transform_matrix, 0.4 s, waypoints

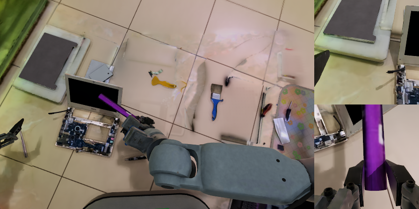R 344 40 178, 40 32 -86, 81 -56 17, 25. L 356 461 236, 81 -11 -58, -13 -99 0, 101. Camera 301 -3 793, 17 -7 -98, -2 -100 7
right matrix: 0.424 0.814 0.397 0.344 0.769 -0.556 0.317 0.040 0.478 0.171 -0.861 0.178; gripper: 0.025
left matrix: 0.573 -0.132 0.809 0.356 -0.080 -0.991 -0.105 0.461 0.816 -0.005 -0.578 0.236; gripper: 0.101

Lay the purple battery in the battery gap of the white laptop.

right matrix: 0.114 0.935 0.334 0.316 0.878 -0.252 0.406 0.192 0.464 0.247 -0.851 0.122; gripper: 0.000
left matrix: 0.572 -0.134 0.809 0.357 -0.081 -0.991 -0.106 0.461 0.816 -0.005 -0.578 0.236
